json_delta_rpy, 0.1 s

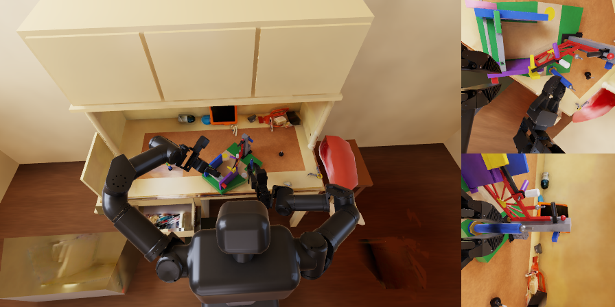R 516 -99 95, 95 17 -27, 18 -98 0, 17. L 440 87 164, -3 -64 -76, -73 -51 46, 17. Camera -165 36 1249, 55 -2 -83, -5 -100 -1

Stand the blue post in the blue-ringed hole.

{"right": {"position": {"x": -0.3, "y": 1.2, "z": -0.6}, "rotation": {"roll": 0.0, "pitch": 0.0, "yaw": -6.0}, "grip": 0.00}}
